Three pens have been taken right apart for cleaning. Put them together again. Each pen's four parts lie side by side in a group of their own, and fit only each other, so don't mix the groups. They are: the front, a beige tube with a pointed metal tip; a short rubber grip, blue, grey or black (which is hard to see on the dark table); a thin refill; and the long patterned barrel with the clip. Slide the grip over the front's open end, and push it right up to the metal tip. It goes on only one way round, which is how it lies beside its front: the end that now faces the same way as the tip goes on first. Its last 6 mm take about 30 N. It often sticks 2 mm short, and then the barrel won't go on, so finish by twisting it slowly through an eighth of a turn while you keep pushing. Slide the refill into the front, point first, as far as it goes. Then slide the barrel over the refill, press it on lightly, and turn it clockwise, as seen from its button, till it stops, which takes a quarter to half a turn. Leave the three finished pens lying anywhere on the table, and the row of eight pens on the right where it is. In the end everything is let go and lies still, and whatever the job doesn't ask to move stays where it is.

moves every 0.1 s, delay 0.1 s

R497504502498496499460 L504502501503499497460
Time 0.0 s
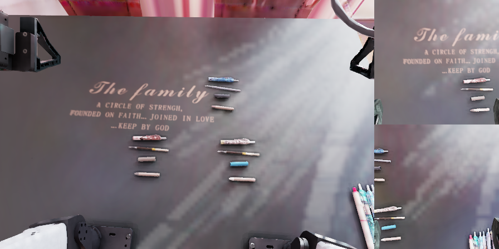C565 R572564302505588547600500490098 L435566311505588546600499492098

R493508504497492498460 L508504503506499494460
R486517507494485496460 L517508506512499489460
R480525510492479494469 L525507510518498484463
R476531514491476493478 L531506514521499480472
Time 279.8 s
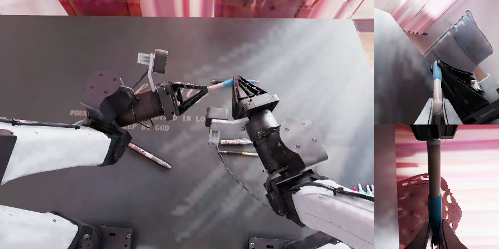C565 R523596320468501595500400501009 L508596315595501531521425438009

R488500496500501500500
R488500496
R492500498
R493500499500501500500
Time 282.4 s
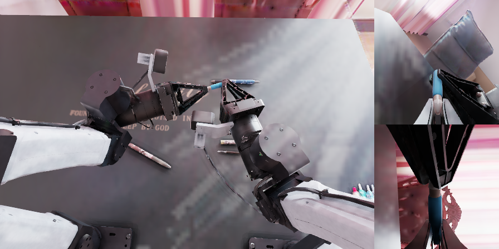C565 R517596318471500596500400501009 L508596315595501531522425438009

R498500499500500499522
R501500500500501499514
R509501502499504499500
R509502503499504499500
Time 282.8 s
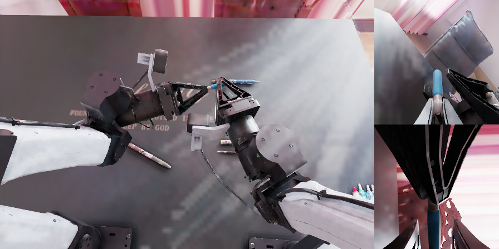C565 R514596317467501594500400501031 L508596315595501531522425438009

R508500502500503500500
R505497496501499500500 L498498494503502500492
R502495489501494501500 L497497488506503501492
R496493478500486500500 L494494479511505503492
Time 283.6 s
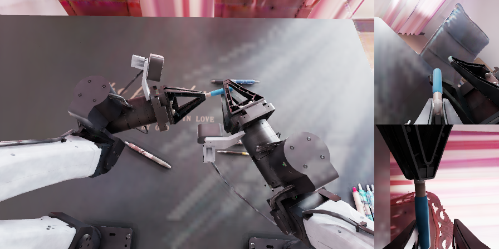C565 R516589310453496588502400496031 L506591307597499526519436425009

R481510460494470497500 L490498464516509506492
R481511459494469497500 L489498464516510505492
R482513458493469496500 L489499464516510505492
R482513457493469496500 L490499464515510505492
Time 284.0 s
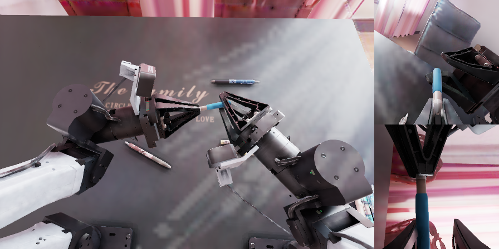C565 R513585300433495574502400494031 L504587297598498518515452413009

R481512456493469497500 L490498463515510504492
R482510456493469497500 L490499463515510504492
R484506456494469498500 L490501464515509504492
R485503457494469498500 L490501464514509504492
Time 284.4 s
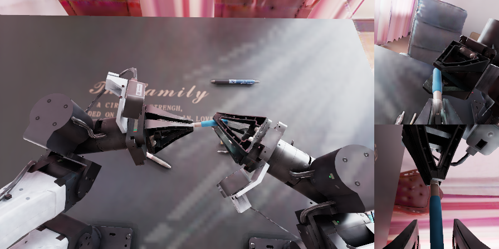C565 R510585289415497553501400496031 L501584287600498510509470405009

R486499459495471498500 L490502466513509503492
R489498468496477499500 L492506475508507503492
R492500471496480499500 L494508478506506503492
R493501475496483499500 L494508481504505503492
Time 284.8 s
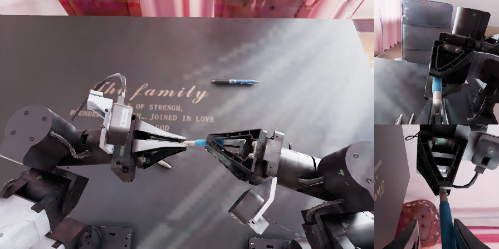C565 R507583280406498533500400497031 L498580279600498503503486401009

R494500478496485499500 L494506481504505502492
R495499481497487499500 L495506483503505502492
R497500485497490499500 L496507487501504502492
R497500486497491500500 L496507489501503501492
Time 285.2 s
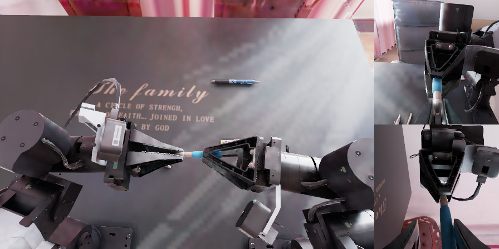C565 R505582273402499518500400498031 L497580273600499498498495400009

R497500487497491500500 L496505489501503501492
R497500487497491500500 L496505489502503501492
R497499488497491500500 L496505488502503501492
R497499490497493500500 L497505491
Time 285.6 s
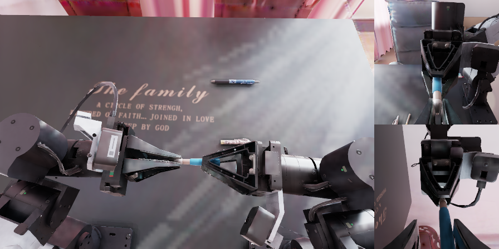C565 R505582270401500511500400498031 L496580271600499496496500400009

R498499493497495500500 L497505494
R498500496497497500500 L498506496497501501492
R499500497497497500500 L498506498497501501492
R499500497497498500500 L499506498497501501492
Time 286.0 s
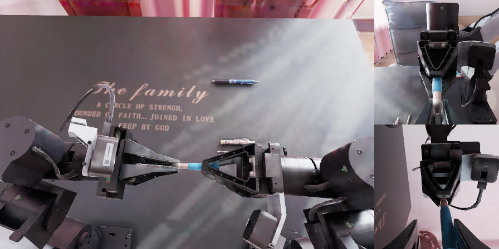C565 R504582269400500508500400498031 L496579269600499495495503400009

R499500498497498500500 L499506498497501501492
R499500499497499500500 L499506498
L499505498
L499502499
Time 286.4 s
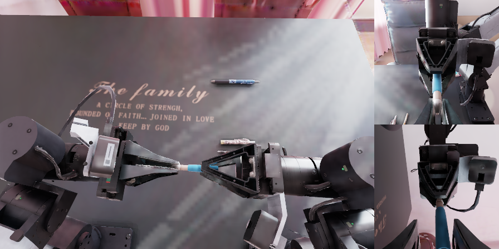C565 R504582268400500507500400499031 L495580269600500494494500400009

hold
hold
hold
R500501500500500499494
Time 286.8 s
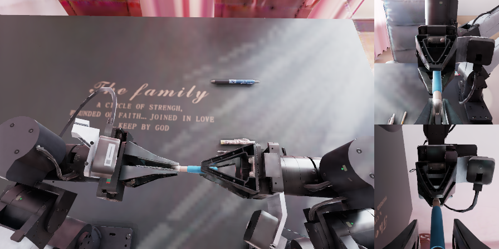C565 R504582268400500506500400500031 L495581269600500494494499400009

R500501500500500499494
R500501500500500500488
R500501499501500500488
R500501499501500500488
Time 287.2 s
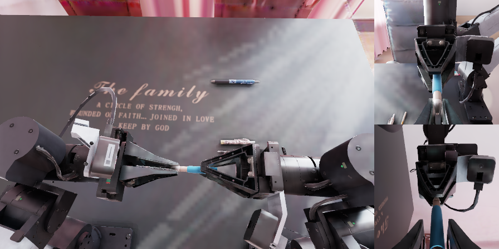C565 R504582268400500506500400501019 L495581269600500494494499400009

R500502499501500500491
R500501499501500500492
R500502500501500500494
R500502500500500500494
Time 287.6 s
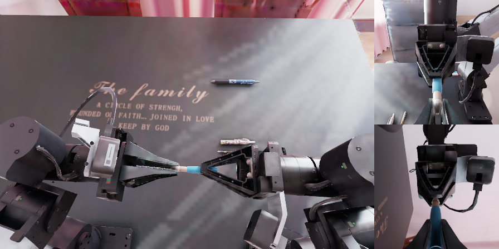C565 R504581268400500506500400501009 L495581269600500494494499400009

R500502500500500500495
R500502500500500500504
hold
hold
hold
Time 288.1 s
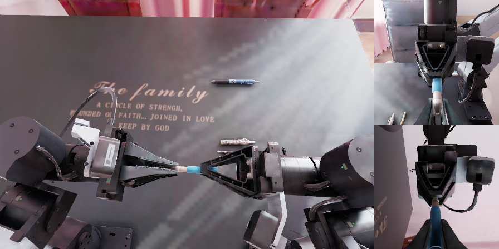C565 R504581268400500506500400500009 L495581269600500494494499400009

hold
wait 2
R499501500 L502499500
R497501500 L503499500
R495502498499499500500 L505499498501501500492
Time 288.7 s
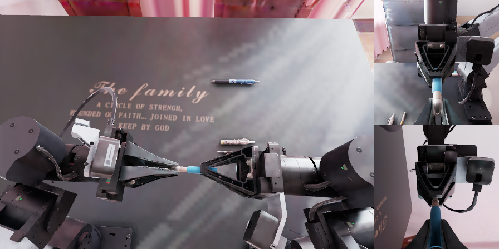C565 R504581268400500506500400499009 L495581269600500494494499400009

R494501497499498500500 L506499496501502500492
R494501496498497500500 L507499496
R494501495498496499500 L507499494500503500492
R494501494498496499500 L507499494500504500492
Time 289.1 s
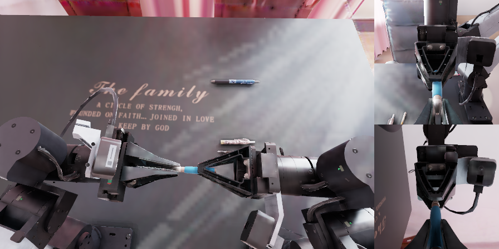C565 R503582268400500506500400499009 L496581268600500494494500400009

R493501493498496499500 L508499493500504500492
R493501493497495499500 L508499492500505500492
R493501492497495499500 L508498492500505500492
R494501493497495499500 L507498493500505500492
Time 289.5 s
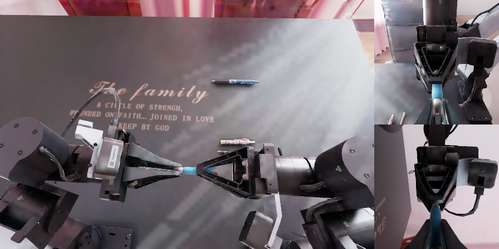C565 R502582268400500506500400498009 L496581268600500493493499400009

R494500492497495500500 L507498492500505500492
R493500492497494500500 L507497492500505500492
R493500491497494500500 L508497491500505500492
R493500491497494500500 L508497491495505500492
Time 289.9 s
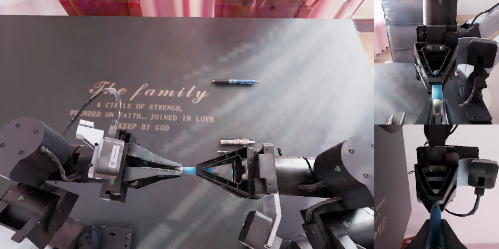C565 R502582268400500506500400498009 L496581268600501493493499400009

R493500491497494499500 L508497491490506501492
R493500491497494499500 L508497491486505501492
R493500491497494499500 L508498491483506501492
R493500491497494499500 L508497491481506502492
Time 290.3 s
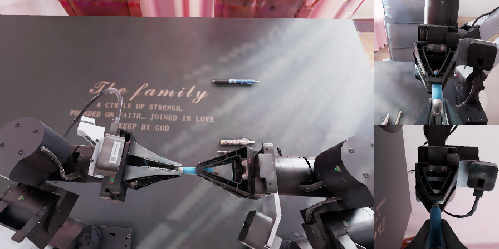C565 R502582268400500506500400498009 L496581268600501493494492401009

R493500491497494499500 L508497491481505502492
R493500491498494500500 L508497491480505502492
R493500491498494500500 L508497491479505502492
R493500491498494500500 L508497491478505502492
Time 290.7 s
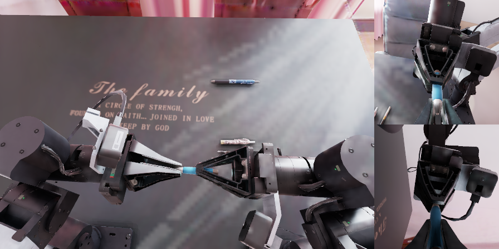C565 R502582268400500506500400499009 L496581268600501493494478403009

R493500491499494499500 L507497491478506502492
R493500491499494499500 L508497491478506502492
R493500491499494499500 L508497491478506502492
R493499491500494500500 L507497491478505502492
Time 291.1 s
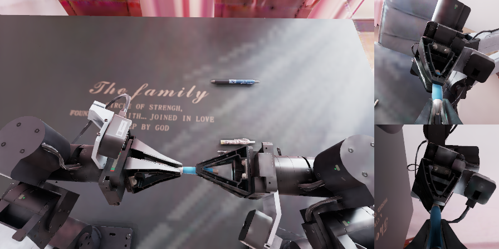C565 R502582268400500506500400501009 L496581269600501494494461408009

R493499491500494500500 L507496491478505502492
R493499491500494500500 L507496490478505501492
R493499491500494500500 L507496490478506502492
R493499491500494500500 L507497490479506502492
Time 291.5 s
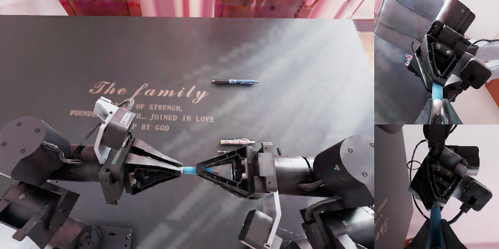C565 R502582268400500506500400501009 L497581269600501494495445417009

R493500491500494499500 L508497490479506502492
R493500491500494499500 L508497491478505502492
R493500491500494499500 L507497491478505502492
R495500493499496499500 L506497493483504501492
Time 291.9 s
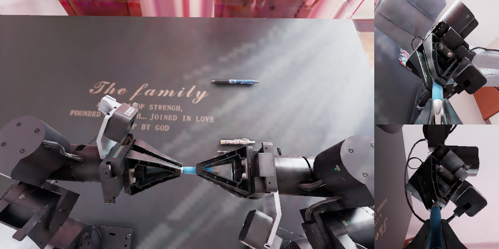C565 R502582268400500506500400500009 L497581269600501494496432427009

R497500496499497500500 L504497496489503500492
R498500497499498500500 L503497497494502500492
R500500499499500500500 L502497499497501500492
R502500501499501500500 L500498501499499499492
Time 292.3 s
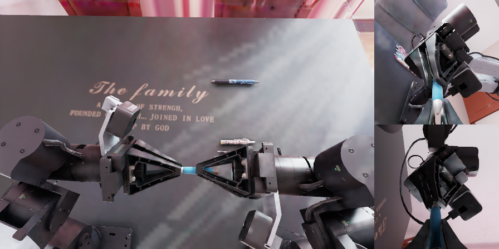C565 R502582268400500506500400499009 L497581269600501494496424435009

L500498501
L501498501
L501498500
L501498500
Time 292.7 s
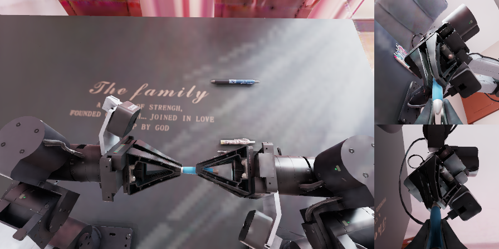C565 R502582268400500506500400499009 L497581269600501494496423436009

L501498500
hold
hold
hold
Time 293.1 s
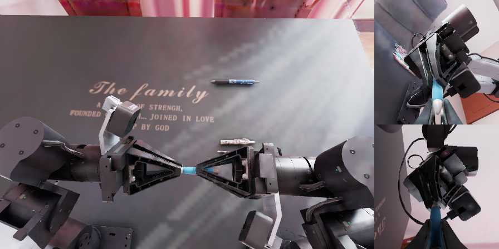C565 R502581268400499506500400499009 L497581269600500494496423437009

hold
hold
hold
hold
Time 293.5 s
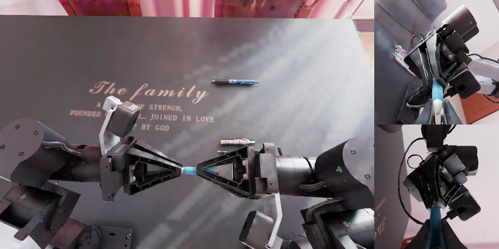C565 R502581268400499506500400499009 L497581269600500494496423437009

hold
R500502500499500499516
R499501500499500499516
R499501500500500500512
R499497500
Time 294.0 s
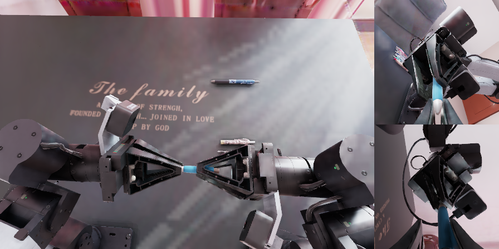C565 R503583268400501506500400502024 L497580269600499494496424435009

R500497501
R500497501
R504497500 L496502500
R507497500 L492502500
R511497503 L488502500
R512497505 L487503498497502501492
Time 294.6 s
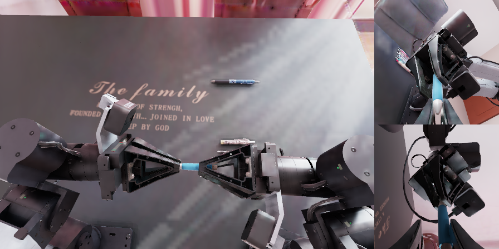C565 R504583269400500507500400502025 L496580270600499497497424435009

R510499509498500500500 L492505506497503501492
R507501512494501499500 L497507514497503501492
R505501512491504499500 L504510526497501501492
R505499511489507499500 L507510535499499501492
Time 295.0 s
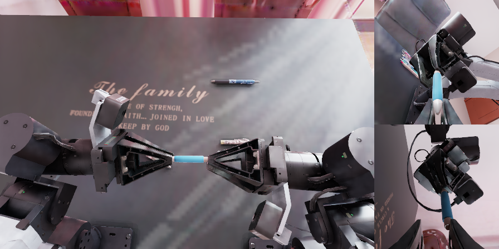C565 R507584271400501509500400505025 L493581273600500498499424435009

R505498511490508498500 L508505534503497500492
R506499513488510498500 L511503536506496499492
R507501515486511497500 L512503537507495499492
R508503513487511497500 L513503535506496499492
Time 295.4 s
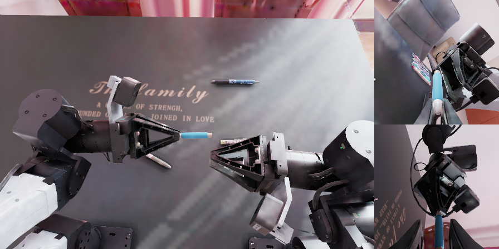C565 R508586274401504515499402520025 L496587286600502502503421439009

R508504513487511496500 L514504536505495499492
R508505512487512495500 L515505537505495499492
R508504512488511495500 L515506535504495499492
R509505511488511494500 L516508537503494499492
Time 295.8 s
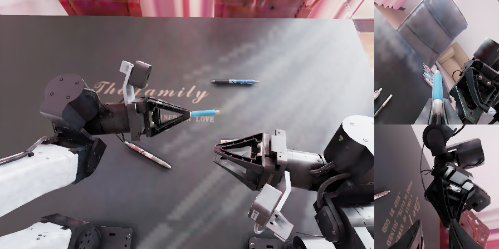C565 R510589276403511523498407536025 L500590298600501508506423437009

R510506511487512494500 L516509537503494500492
R509505510488511494500 L516509535502494500492
R510508511486512493500 L514510533502494500492
R512509512484513491500 L514510530501495500492
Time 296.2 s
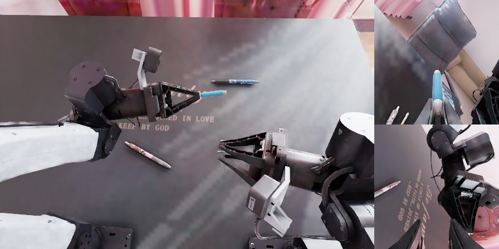C565 R513592279407519530498413549025 L505593310599501515510424435009

R513511512482514490500 L510509520500497500492
R514513512480514489500 L506505510
R515516511480514488500 L503503502
R515516511480515487500 L503503499
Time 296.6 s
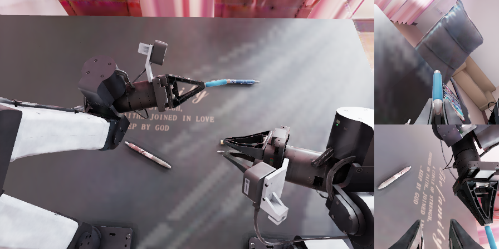C565 R516596282413534536498424565025 L507594317598500519513425435009

R516517510480515486500 L503504499
R516516509480515485500 L503504498
R515516509480514485500 L502504499
R515516508480514484500 L502504499
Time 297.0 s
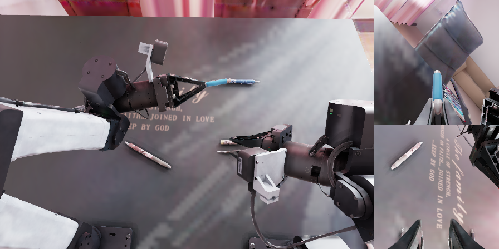C565 R520602284424553538498440580025 L507595317598500519513426435009

R516516508481513483500 L501503499
R517515508482513483500 L501502499
R518515508483513482500
R517515507483513481500
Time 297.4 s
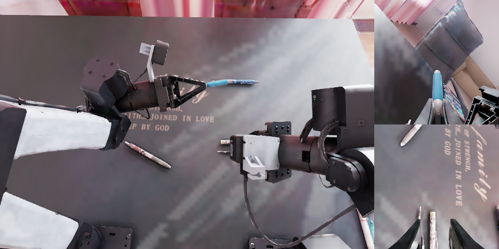C565 R524608286438572533500458591025 L508595317598500519513425435009

R517514507484512480500
R518514508485511480500
R519515508485511479500
R518516507486510478500
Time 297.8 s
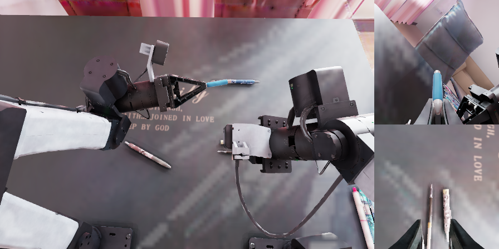C565 R528615288456587523503476597025 L508595317598501519513425435009

R517515506486509477500
R518515506487508477500
R515508505492507483500
R513507504493506484500
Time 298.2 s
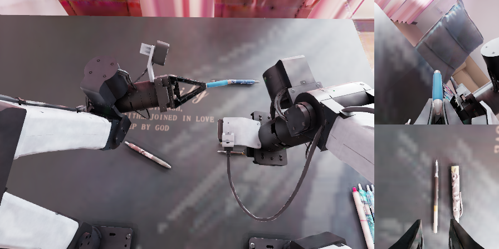C565 R531621290477597511506490599025 L508595317598501519513425435009

R511506503494504485500
R509507505493503486500
R508505504495503489500
R507502503497502491500
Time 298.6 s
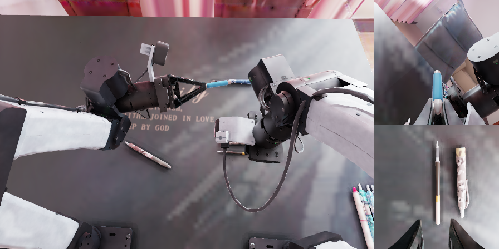C565 R534625291490599504509497600025 L508595317598501518513425435009

R505501502498501493500
R504503503498501494500
R504504503498501494500
R503504504498500495500
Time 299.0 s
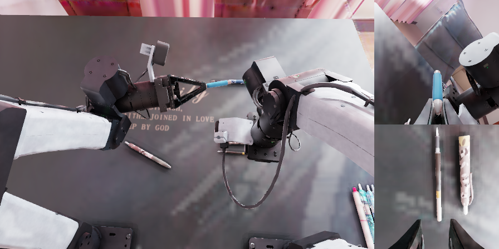C565 R536627291496600501510500599025 L508595317598501518513425435009

R501501504499500496500
R500498505
R499495505
R499495506
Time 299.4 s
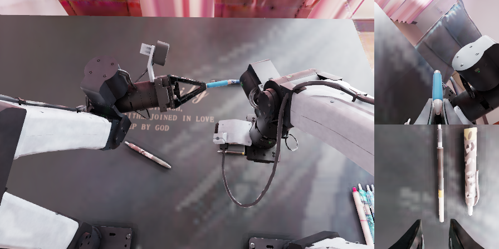C565 R537629290499600498511502599025 L508595317598501518513425436009

R499495505
R499495504
R499496503
hold
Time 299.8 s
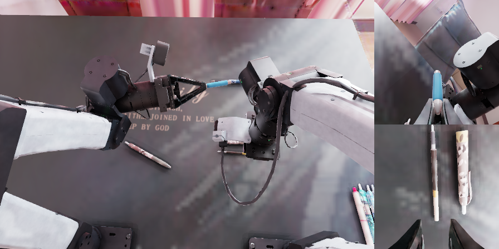C565 R536628292500600500511500599025 L508595317598501518513425436009

hold
R501500498
hold
hold
